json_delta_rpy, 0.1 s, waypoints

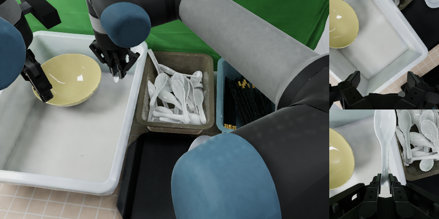R 506 195 219, 0 1 -100, -24 -97 -1, 14. L 334 303 351, 0 -2 -100, -64 -77 1, 85. Camera 4 -2 792, 57 8 -82, 14 -99 0

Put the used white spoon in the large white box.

{"right": {"position": {"x": 1.7, "y": 52.9, "z": -74.0}, "rotation": {"roll": -0.2, "pitch": 0.2, "yaw": 0.4}, "grip": 0.01}}
